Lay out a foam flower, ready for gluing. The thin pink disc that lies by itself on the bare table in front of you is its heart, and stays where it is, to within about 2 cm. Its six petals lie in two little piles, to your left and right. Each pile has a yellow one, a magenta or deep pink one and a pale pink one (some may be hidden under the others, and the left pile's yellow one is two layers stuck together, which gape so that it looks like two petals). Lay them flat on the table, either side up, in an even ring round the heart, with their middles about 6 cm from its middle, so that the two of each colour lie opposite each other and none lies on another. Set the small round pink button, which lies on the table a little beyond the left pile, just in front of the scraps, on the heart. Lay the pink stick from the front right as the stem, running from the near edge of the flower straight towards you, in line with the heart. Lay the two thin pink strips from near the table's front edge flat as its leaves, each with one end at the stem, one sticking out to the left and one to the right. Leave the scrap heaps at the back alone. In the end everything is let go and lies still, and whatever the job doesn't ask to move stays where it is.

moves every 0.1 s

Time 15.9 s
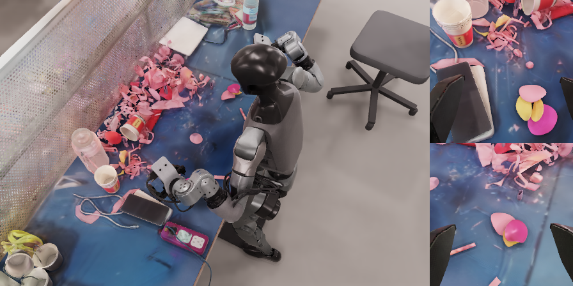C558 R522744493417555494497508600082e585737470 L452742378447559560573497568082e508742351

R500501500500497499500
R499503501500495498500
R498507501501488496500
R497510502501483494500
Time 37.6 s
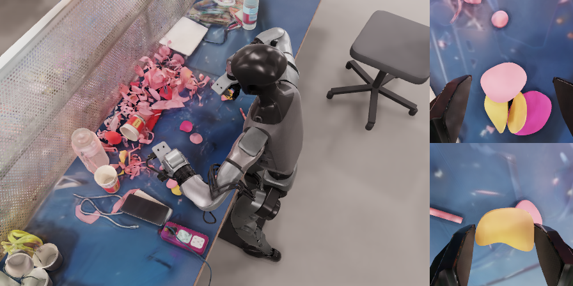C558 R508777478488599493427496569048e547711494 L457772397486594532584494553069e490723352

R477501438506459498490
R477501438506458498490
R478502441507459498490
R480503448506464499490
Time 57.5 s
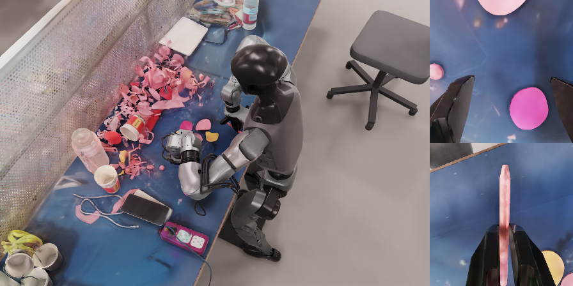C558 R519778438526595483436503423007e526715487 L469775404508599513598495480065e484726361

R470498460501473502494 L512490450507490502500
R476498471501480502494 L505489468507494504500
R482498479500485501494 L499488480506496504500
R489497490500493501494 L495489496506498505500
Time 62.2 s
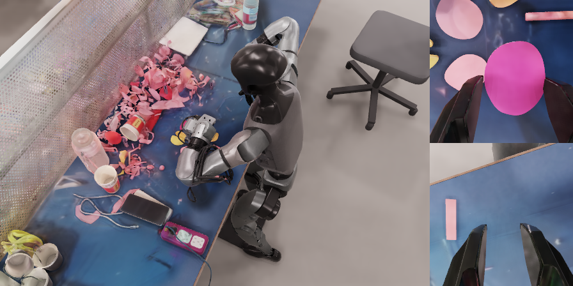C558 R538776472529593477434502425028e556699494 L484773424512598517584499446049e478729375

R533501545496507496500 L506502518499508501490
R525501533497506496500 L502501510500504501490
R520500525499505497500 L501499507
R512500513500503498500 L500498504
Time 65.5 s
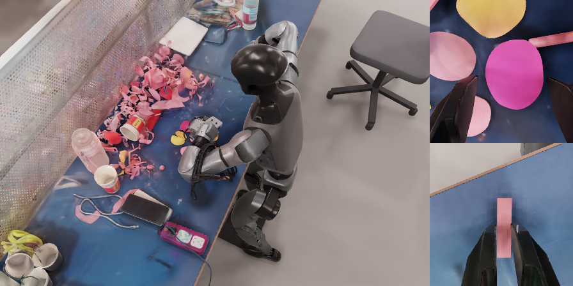C558 R547788485532591474430504428011e556704495 L487783430510598515576502435059e479734380

R497467493498502500500 L500474499
R488471481498508501500 L493474495
R480479470498513501500 L486477492
R469489456498522501500 L474486487500499499488
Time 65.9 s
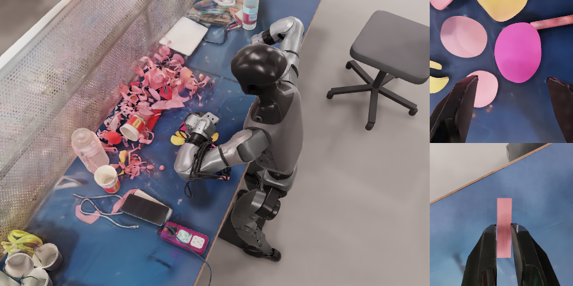C558 R543778479528592471423504436011e559699493 L483774427509598515577502436056e477727378

R463494448498528500500 L466492486500499498488
R458497440498534500500 L456497482500498498485
R455498436499537499500 L452498480501499497491
R455498437499538499500e463528506 L450499479501499498492
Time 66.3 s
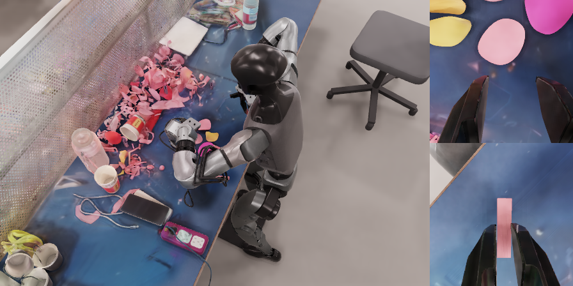C558 R527778457515591461404503471011e552702494 L467773420510598514579501439039e477722369

R457498440500538499500e449538501 L449499479501499498495
R460496448501535500500 L452499481501498498500
R463495457503531500500 L454497481
R475497474504524499500 L465496486
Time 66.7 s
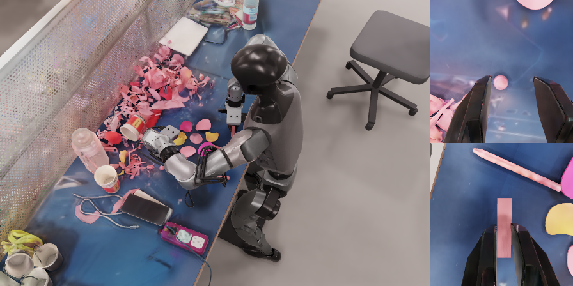C558 R513778436499590457400503509011e534716491 L451774412513598515580498440035e477721369

R482497484503517499500 L475497490501499500500
R489497496503510500500 L486497496
R494497498501504500500 L493497499
R497497500 L497497501
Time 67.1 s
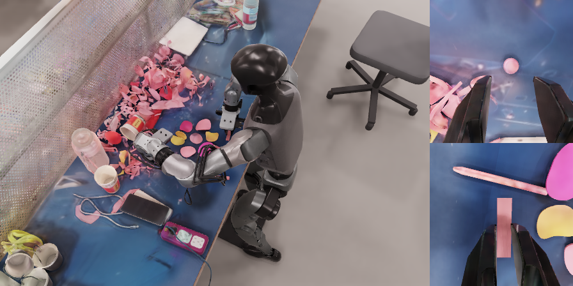C558 R509778434496592461402504521011e528722487 L447774410513598515581498441035e477721370

R498497497 L498497502
R498497497 L498497501
R498497497 L498497501
R498497498 L498497501
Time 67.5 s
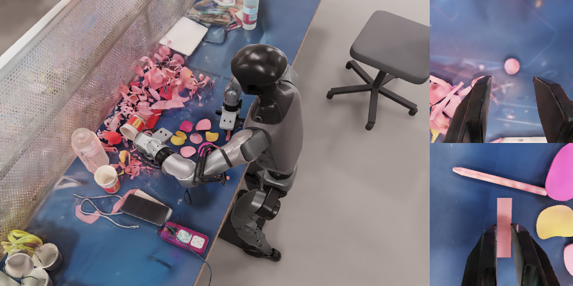C558 R509778434495592461402504521011e528722487 L447773410513598515581498441035e477721370

R498498498 L499498501
R499499498
R500499499
hold
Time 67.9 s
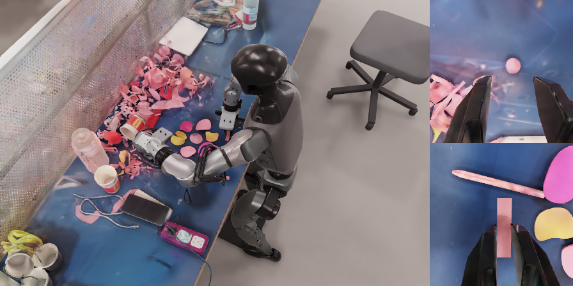C558 R509777434495592460402504521011e528722486 L447773410513598516581499441035e477721370

hold
hold
hold
R499506499501499500500 L501503500496500503500
R497512497501498501500 L501507500492500506500
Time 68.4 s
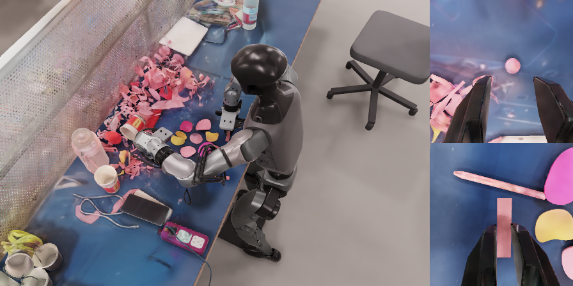C558 R509778433496592460402504520011e528723486 L447773410511598513581499441035e477721370

R496520497502498501500 L502518499490500507500
R496524498 L502527499491500506500
R498524499 L501529498494500504500
R498521501 L501527497497500502500
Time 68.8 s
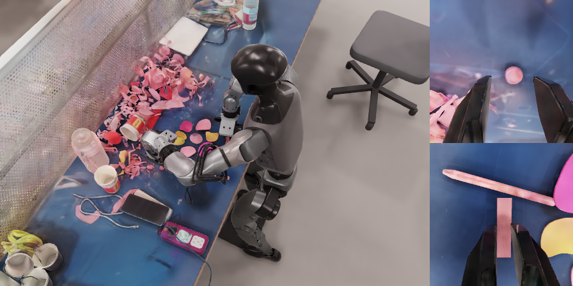C558 R508785432496592461402504518011e527725485 L448781411505600505581499441035e477724372

R499514501 L500519497
R499510500 L500514498
R500506500 L500508499
R500504500 L501506498
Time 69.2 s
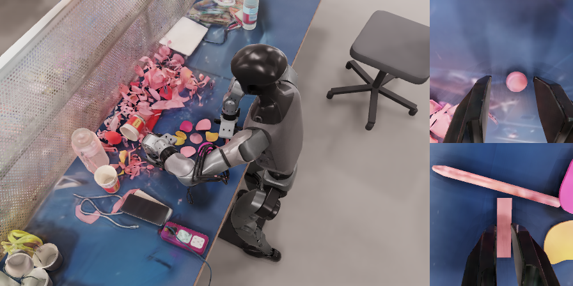C558 R508788432496592461402503518011e527726485 L447785411504600505581499442035e477725373

R500502500500499500514 L501504498499501500475
R500502501501499500509 L502504498499501500475
L502504498499501500486
L502503499499501499494
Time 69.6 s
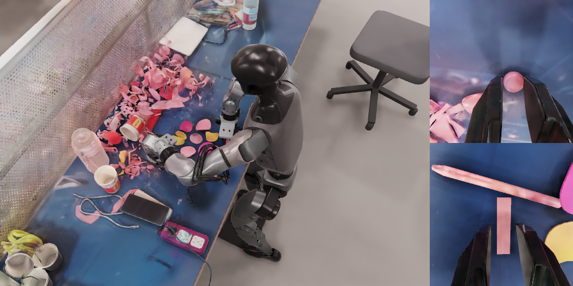C558 R508788432496592462402503518020e527726485 L447785410504600505581499442016e477726373

L502503499499500499494
L502503499499500499494
R500491499 L502494500500500499504
R500481500 L502485500
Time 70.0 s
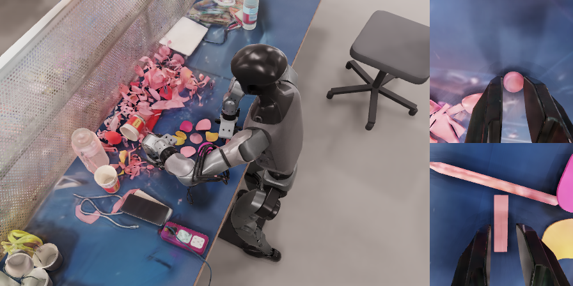C558 R507787433495593463402501518020e527725485 L447784410505600504581499441016e477725373

R501464500498500500500 L505473503
R502453501 L505463507
R499451515490501501504 L519471521
R496453527483501502500e553455532 L532481533502500499500
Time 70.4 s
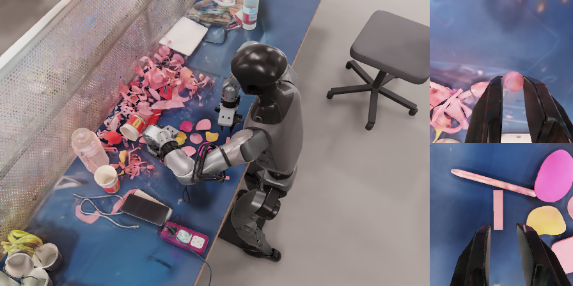C558 R507774435495591459402503519021e528719488 L449775412504600504581499441016e476721372

R490468542474501506513 L545491545502500498500
R485479543467498510512 L550495550502499498500
R481490552467498512517 L551498549
R478490555469499514512 L546498545501497500500e500505545
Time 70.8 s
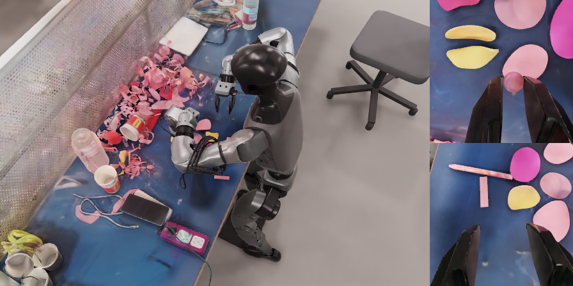C558 R504766450489571431403508523039e552711495 L467774431508599507579497439016e475725384

R481492548476501512511 L533498534501497501500e502502537
R486492540482503510506 L525499522
R491492523490502507500 L512500510
R494493512496503504500 L504499504
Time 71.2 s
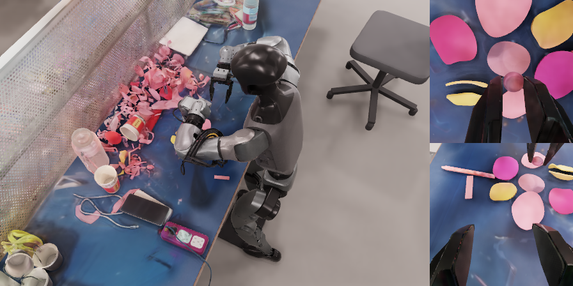C558 R499765462484552416402504521050e550719494 L478773441508599508580498440016e476726395

R497494505498502502500
R497494502498502502500 L500498501
R497494502498502502500 L500498501
R497495502 L500498501
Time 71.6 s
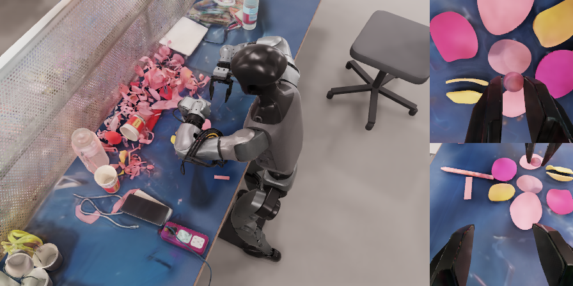C558 R499764463482550415402503522050e550719494 L477773441507599508581499442016e476726395

R498496502
R499498502
hold
hold
